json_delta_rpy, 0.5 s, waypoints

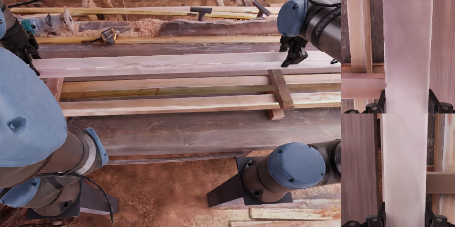R 380 -449 185, -1 -1 -100, -100 0 1, 47. L 378 406 186, 0 0 -100, 100 1 0, 51. Camera -111 0 757, 45 -5 -89, -6 -100 3

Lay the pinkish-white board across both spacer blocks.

{"right": {"position": {"x": -28.6, "y": -8.3, "z": -14.0}, "rotation": {"roll": 0.3, "pitch": -0.2, "yaw": 0.1}, "grip": 0.08}, "left": {"position": {"x": -26.6, "y": -8.4, "z": -14.0}, "rotation": {"roll": -0.2, "pitch": -0.1, "yaw": -0.7}, "grip": 0.13}}
